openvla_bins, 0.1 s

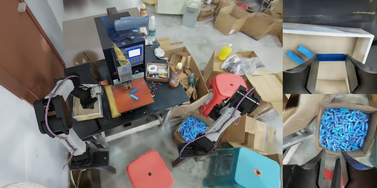R 519 156 1081, 25 -6 97, 81 55 -18, 28. L -309 62 931, 47 38 80, 31 78 -54, 49. Camera 887, -2 -53 -85

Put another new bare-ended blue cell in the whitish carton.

128 128 128 128 128 128 82 128 130 131 128 128 128 105
